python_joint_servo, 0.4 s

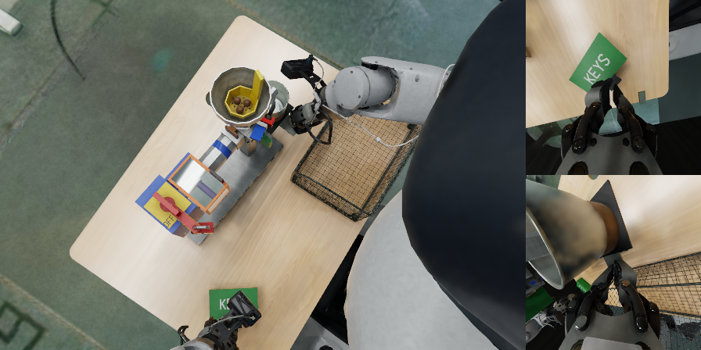R joints -98 -59 78 -108 -18 41 38, 335 -210 134, 43 28 -86, -49 -73 -48, 0. L joints 47 -28 1 -96 86 -35 -6, 202 257 86, -10 -36 -93, -97 26 1, 0. Camera 220 101 1107, 11 -17 -98, -84 -54 0
right.servo_j([-1.717, -1.035, 1.354, -1.884, -0.317, 0.711, 0.659])
right.gripper.move(0.000)
left.servo_j([0.812, -0.483, 0.018, -1.668, 1.496, -0.619, -0.105])
left.gripper.move(0.000)

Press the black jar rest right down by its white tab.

right.servo_j([-1.706, -1.076, 1.344, -1.808, -0.344, 0.656, 0.644])
